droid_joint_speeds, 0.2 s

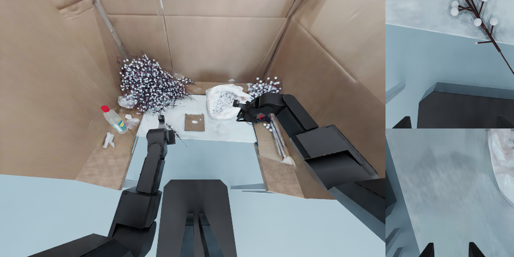R joints -28 31 24 -74 -31 62 65, 563 -230 180, 18 31 -93, 95 -29 9, 23. L joints -3 0 -10 104 -4 16 -81, 456 168 141, 34 4 -94, 11 -99 -1, 57. Torso joints 0. Base. Camera 219 28 676, 49 0 -87, 0 -100 0

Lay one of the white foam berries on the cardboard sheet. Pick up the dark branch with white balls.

[0.00, 0.00, 0.00, 0.00, 0.00, 0.00, 0.00, 0.76, 0.00, 0.00, 0.00, 0.00, 0.00, 0.00, 0.00, 0.42, 0.000, 0.052, 0.005, 0.00]
